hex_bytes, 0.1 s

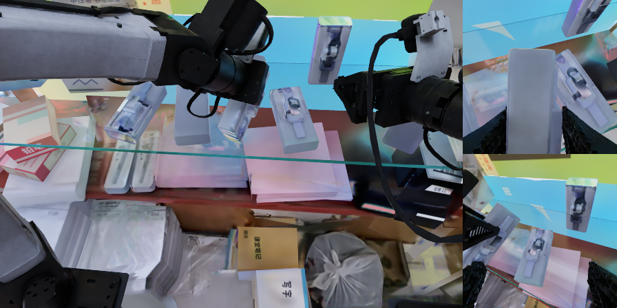R 182 344 360, -41 43 81, 91 21 35, 93. L 13 417 441, 34 74 58, 90 -8 -42, 45. Camera 539, -4 82 57, 100 5 0

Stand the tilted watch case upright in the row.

8167BE82D84984B7F30087ED7FB7F17CE86784CBA6
